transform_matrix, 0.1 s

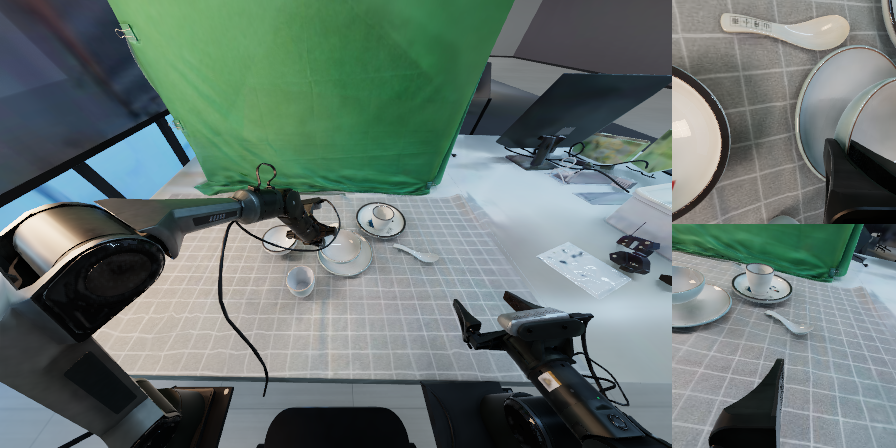R 172 -291 139, 93 3 -38, 10 -98 18, 99. L 370 62 73, 23 -33 -91, -14 -94 31, 6. Camera 23 23 527, 68 -1 -73, 1 -100 2
right matrix: 0.365 0.102 0.925 0.172 0.203 -0.979 0.028 -0.291 0.909 0.178 -0.378 0.139; gripper: 0.099
left matrix: 0.963 -0.140 0.231 0.370 -0.058 -0.942 -0.332 0.062 0.264 0.306 -0.915 0.073; gripper: 0.006

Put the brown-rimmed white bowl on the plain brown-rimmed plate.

left matrix: 0.958 -0.140 0.249 0.369 -0.045 -0.935 -0.352 0.058 0.282 0.327 -0.902 0.074; gripper: 0.000
